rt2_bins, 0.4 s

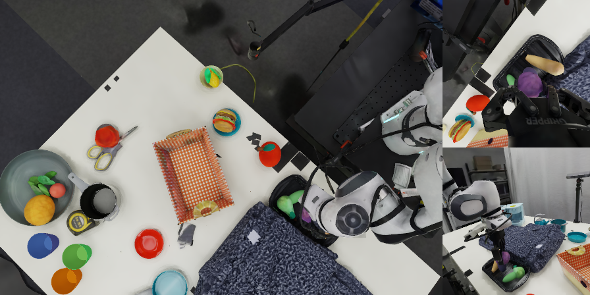R 395 -66 87, 0 -1 -100, 75 67 -1, 62. Camera 551 -309 1215, -10 -9 -99, -67 74 0

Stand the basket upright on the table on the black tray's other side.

0 128 128 128 128 128 128 0
